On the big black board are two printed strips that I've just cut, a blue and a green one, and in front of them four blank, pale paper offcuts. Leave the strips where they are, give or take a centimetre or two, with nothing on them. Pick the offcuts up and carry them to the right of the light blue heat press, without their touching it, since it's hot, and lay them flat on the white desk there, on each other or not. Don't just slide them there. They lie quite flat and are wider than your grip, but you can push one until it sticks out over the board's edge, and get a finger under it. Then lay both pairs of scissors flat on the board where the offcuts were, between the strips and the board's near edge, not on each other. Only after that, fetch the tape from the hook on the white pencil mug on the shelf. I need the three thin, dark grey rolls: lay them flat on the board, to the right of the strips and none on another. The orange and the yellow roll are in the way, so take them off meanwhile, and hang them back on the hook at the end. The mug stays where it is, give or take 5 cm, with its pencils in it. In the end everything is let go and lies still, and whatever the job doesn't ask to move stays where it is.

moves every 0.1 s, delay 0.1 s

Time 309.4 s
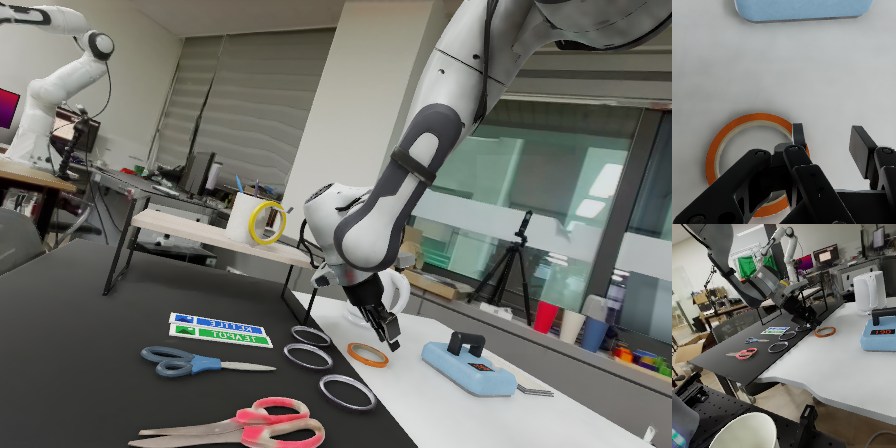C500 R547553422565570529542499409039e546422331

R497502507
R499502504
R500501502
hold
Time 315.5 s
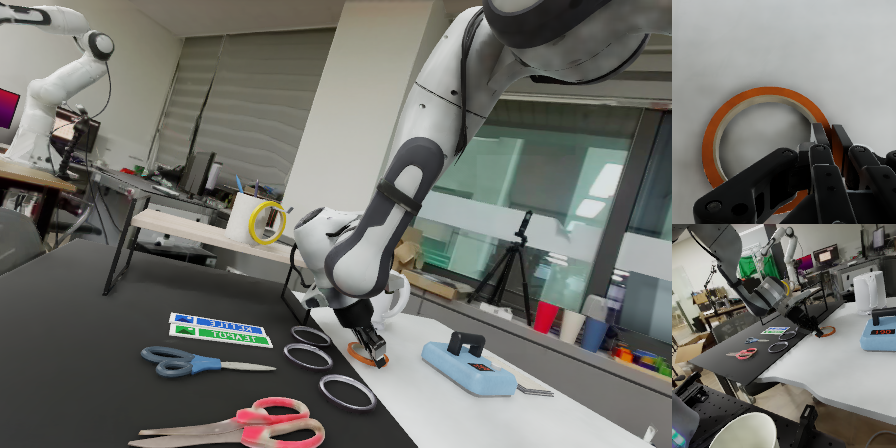C500 R545565424564571530542500409011e543430335

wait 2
R500488500
R500476500
R490464497503502506490
R481456493506503512490
R472458489508504519490
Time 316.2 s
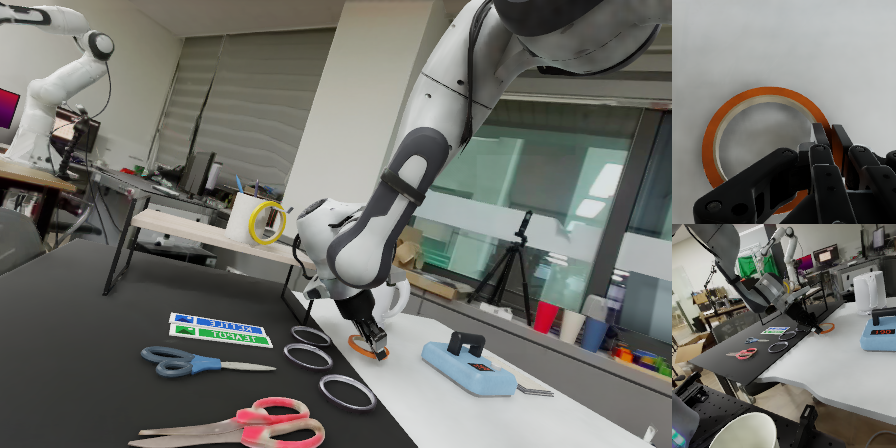C500 R544560424563572531541503409011e545426334

R467464484510505523490
R466469482510505525490
R466473481511505525490
R466474483511505525490
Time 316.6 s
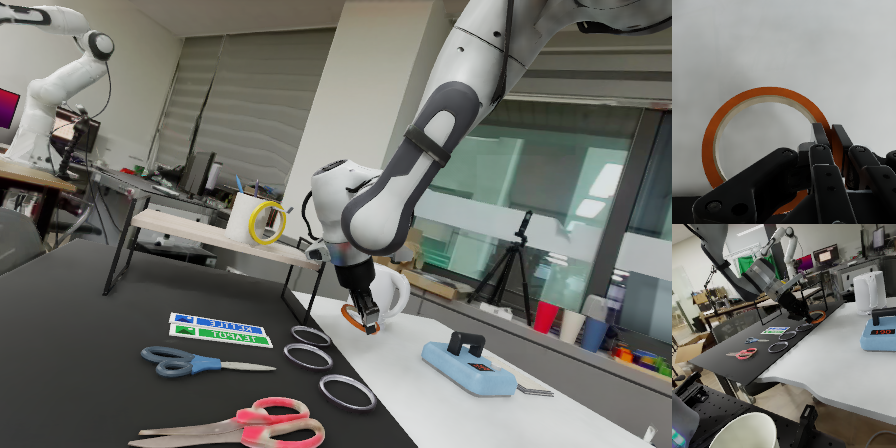C500 R533549422547581536533521408011e550415328

R466474484511505525490
R466473485511505525490
R467472486512505525490
R467471487512505525490
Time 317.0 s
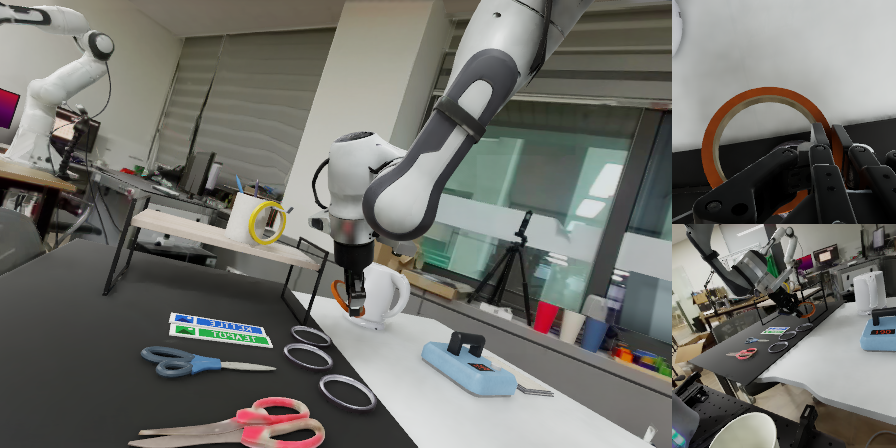C500 R522541417527586544520539410011e556407321

R466471487512506525490
R466471488511506525490
R465471489511506524490
R465471490512505524490
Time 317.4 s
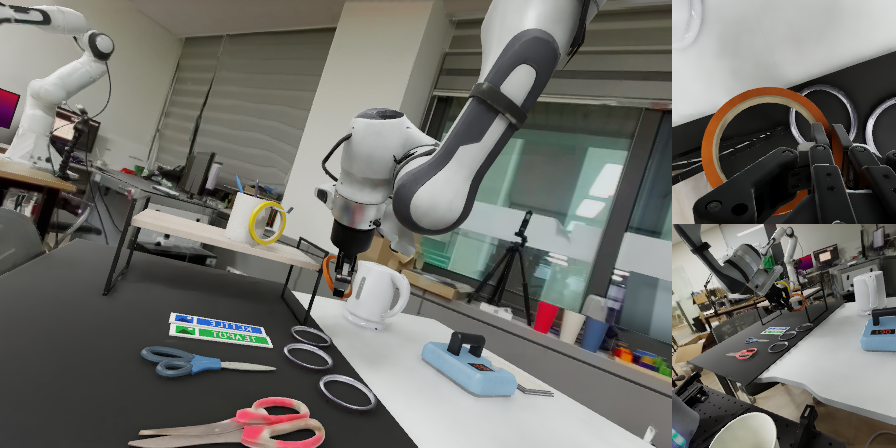C500 R511533413507584553503553415011e558402315

R464471491512505524490
R466473493511505522490
R473478497508504517490
R472477501509504517490
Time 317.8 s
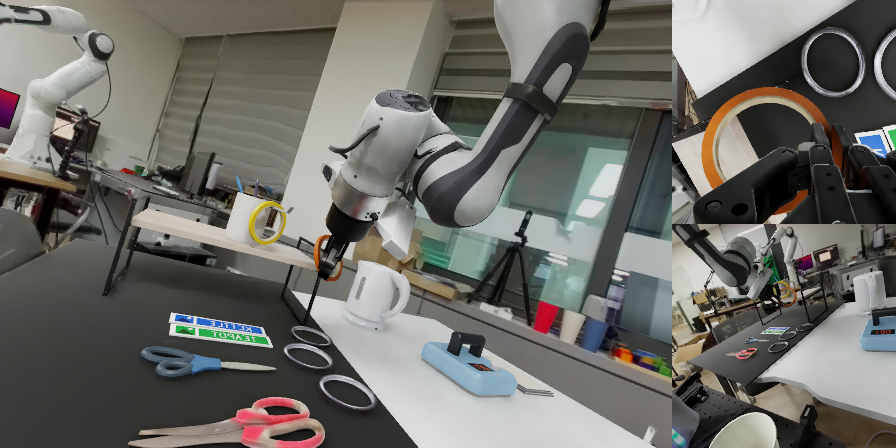C500 R502526408491578562485560422011e558399310

R477481505508503513490
R471477505510503516490
R465472504511504519490
R458468504513505522490
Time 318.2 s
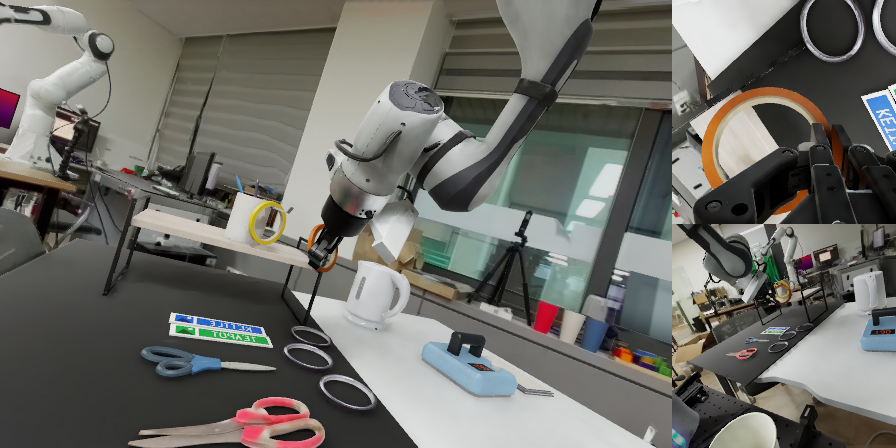C500 R496522405481572567472561426011e558398307

R454465504514505523490
R453472514512503517490
R455480523508502511490
R457489533506501506490
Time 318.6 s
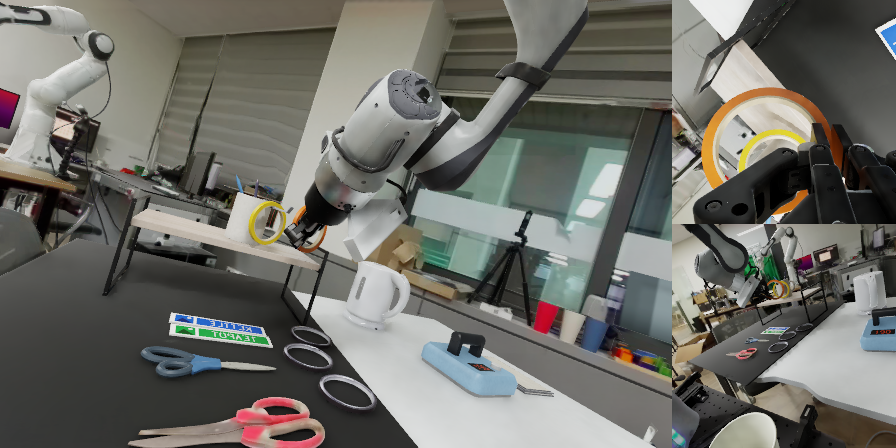C500 R484515403471560574456561434011e559397305

R458497540504501502490
R467504535503501500490
R467509532e472525520
R467511529e474525521
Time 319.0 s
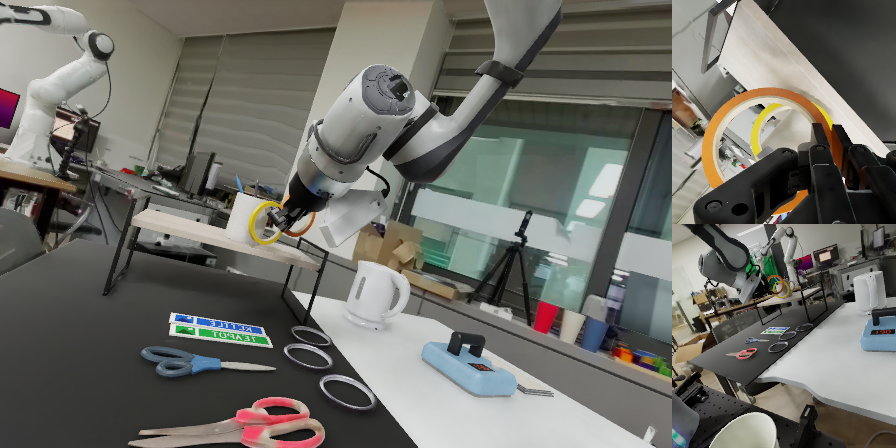C500 R476511410469556577451560437011e555400307

R468509528501498497490
R474508524500498497490
R478512520500498497490
R482516516500498498490
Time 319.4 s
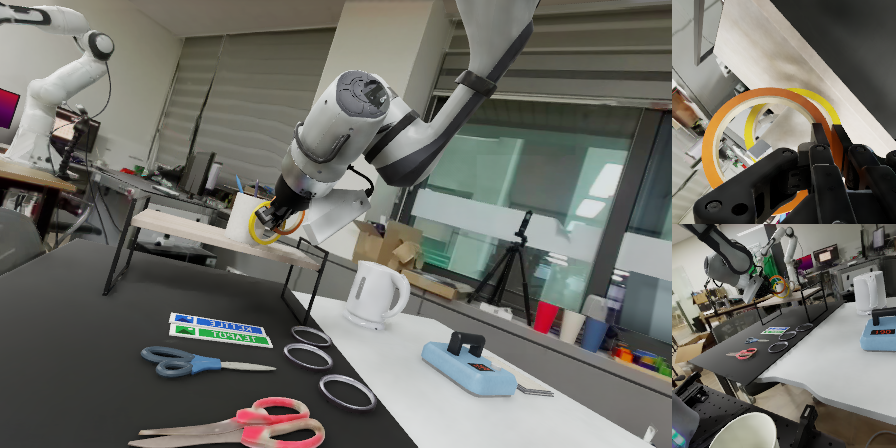C500 R470512414470556577451560437011e550404310

R484518514500498498490
R485516513500498498490
R487515512
R488514511
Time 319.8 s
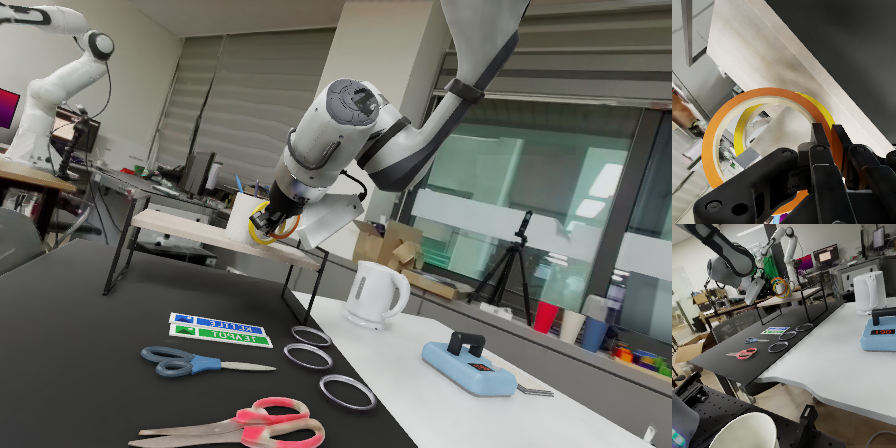C500 R468515416470556577452561437011e548407311

R489515510
R489516509
R489514509
R489510510
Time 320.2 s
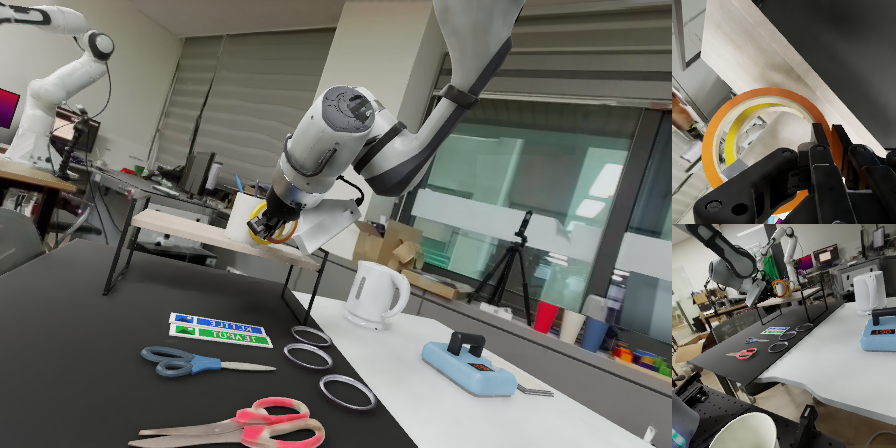C500 R468518416471557577452561437011e547408312

R489507510
R490505510
R490505510
R490505509501498499523
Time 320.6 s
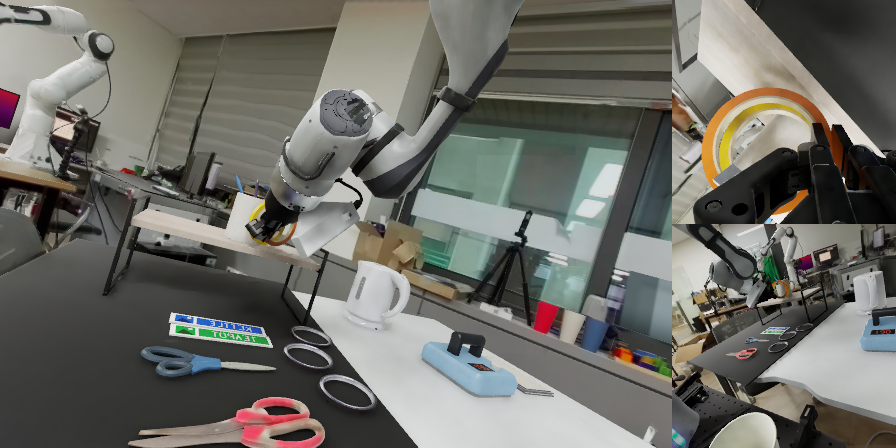C500 R468519416471557577452561437011e546409312

R491505508501498499523
R493505506501498499523
R496503503500499500514
R498501501500500500505
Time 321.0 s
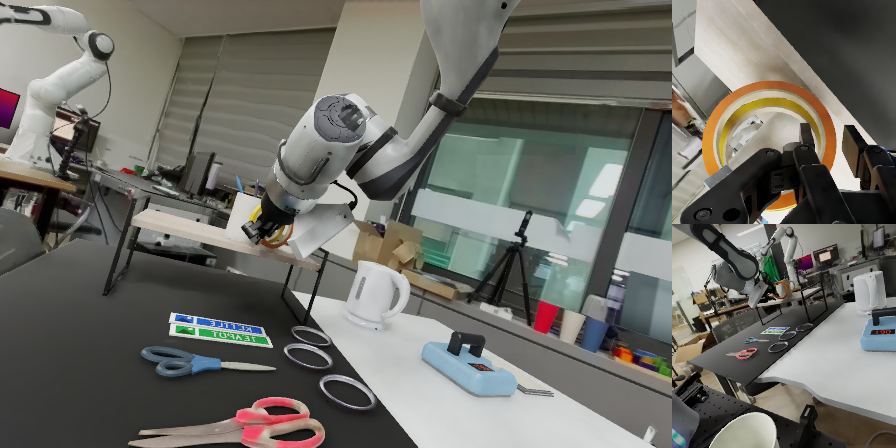C500 R465520418470556577453562437031e545411314

hold
R501498498
R502498498
R502499498
R502499498
R502499498
R502499498
R502499498
R502499498
R502499498
R502499498
R502499498
R502498498
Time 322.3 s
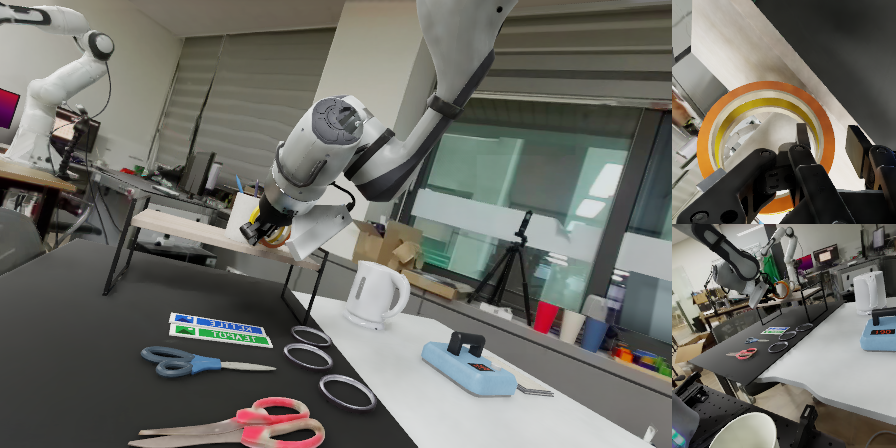C500 R465521419470556577453562437034e544411314

R502498499
R501497500
R501498501
R501499501
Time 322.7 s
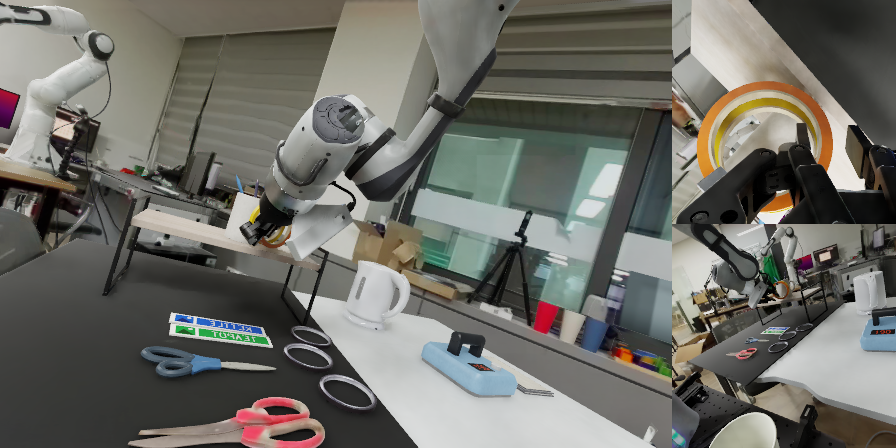C500 R465520418470556577453561437034e544411314

hold
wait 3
R503495494
R505490487
R511484476501499500510
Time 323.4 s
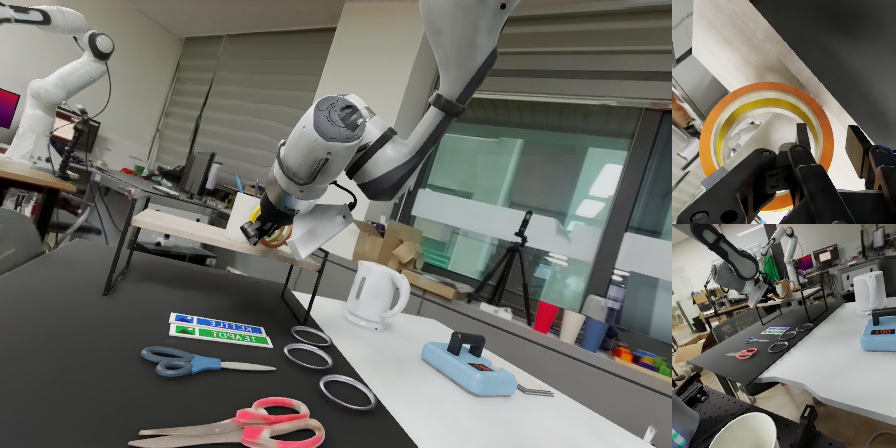C500 R465520418470556577453561437034e545410313

R515480470501499500510
R517480470500499500507
R519482473501499499519
R520486478501499499519
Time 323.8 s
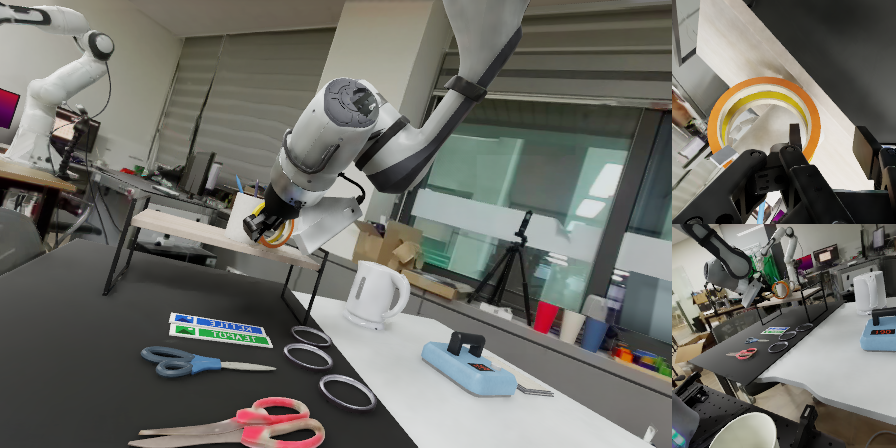C500 R468516410469556577452561436044e549405309

R517490485501499499518
R514493488501499499527
R512493491502499499519
R509494492502498499518
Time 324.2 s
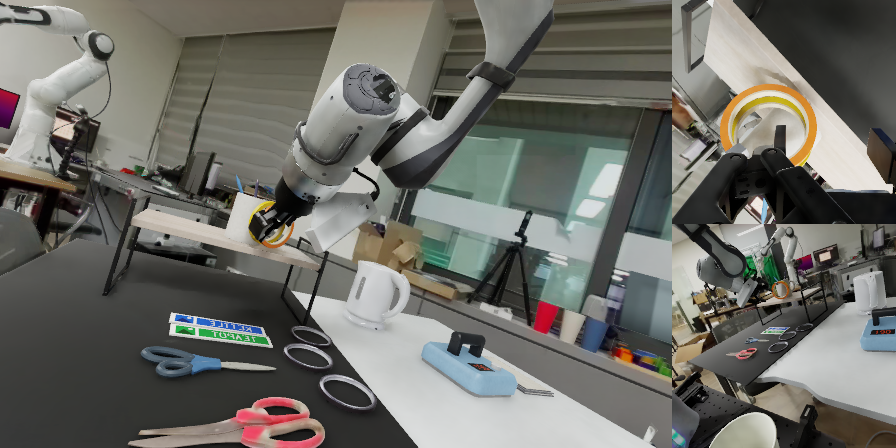C500 R473514405470557577452560436067e554401306

R507493492502498499509
R506493494
R506493495502498500508
R506493495502498500508
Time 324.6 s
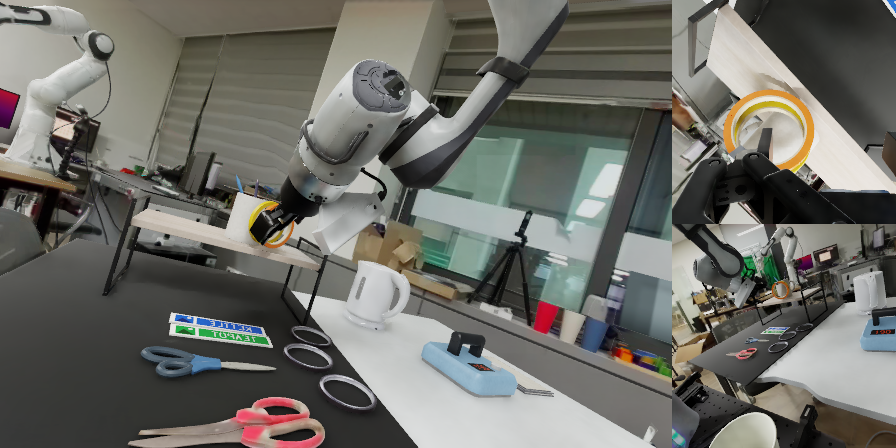C500 R476514403471557577452561437081e556399305

R504493496502498500508
R502494498
R500494500
R499495501
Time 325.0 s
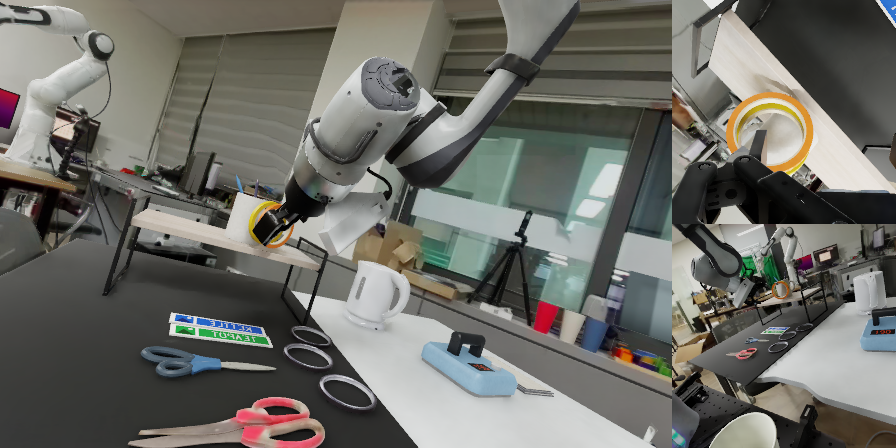C500 R477513401470557577453561436089e558397305

R498495502
R498495502
R498496502
R498497501
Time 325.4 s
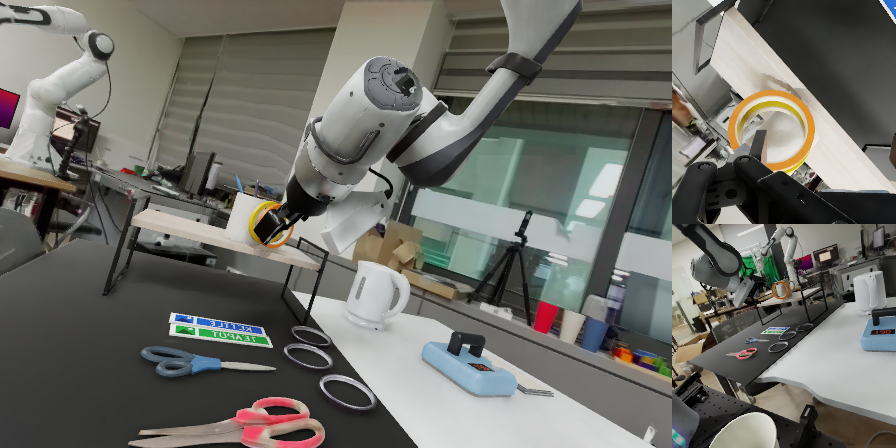C500 R477512401470556577454562437089e559397304

hold
hold
hold
hold
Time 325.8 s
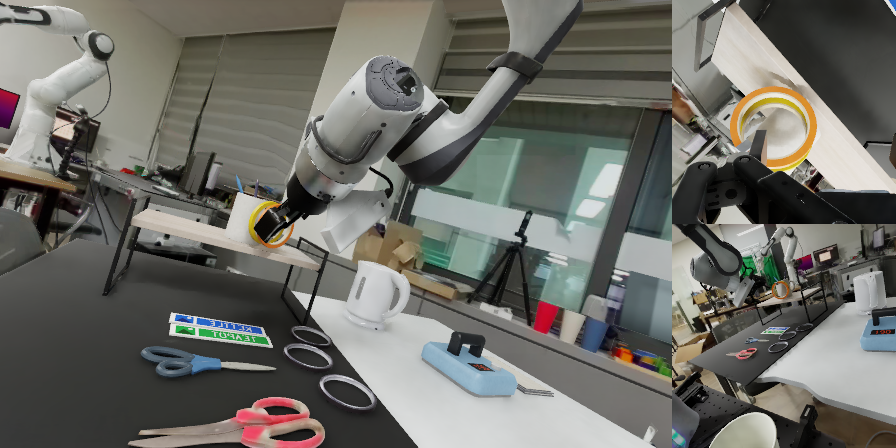C500 R477512401469556577453562437089e559397304

hold
hold
hold
hold
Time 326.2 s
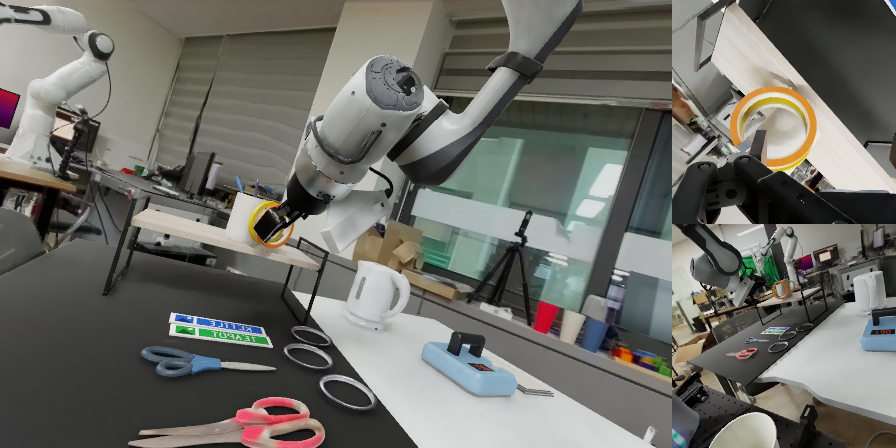C500 R477512401469556577453562437089e559397304

hold
hold
hold
hold
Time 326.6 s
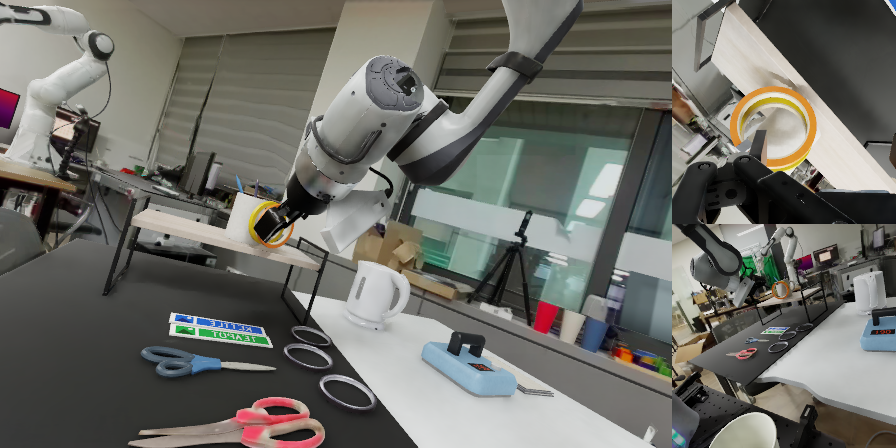C500 R477512401469556577453562437089e559397304

hold
hold
hold
hold
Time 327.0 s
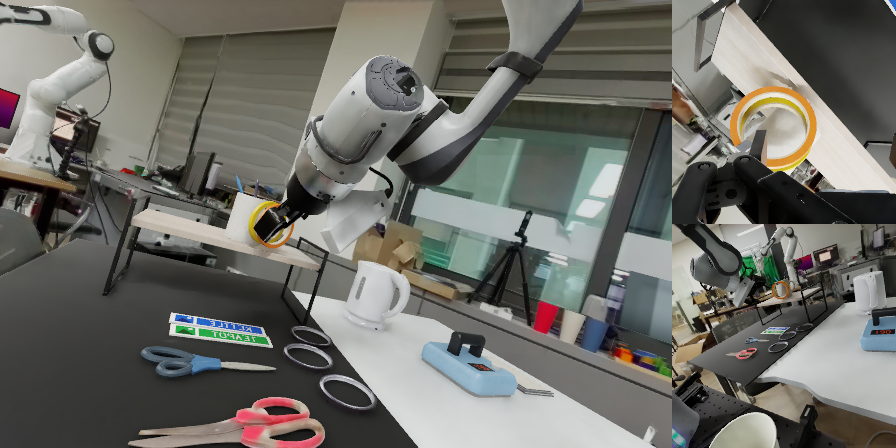C500 R477512401469556577453562437089e559397304

done
